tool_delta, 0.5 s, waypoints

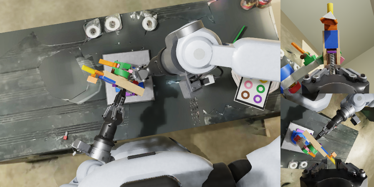R -21 973 207, -50 87 0, -75 -43 -51, 20. L -57 1196 207, 34 3 94, 51 -84 -16, 12. Camera 1500, 0 99 16, 100 0 0

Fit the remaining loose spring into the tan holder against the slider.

R500500500500500500501 L501500511500500500488
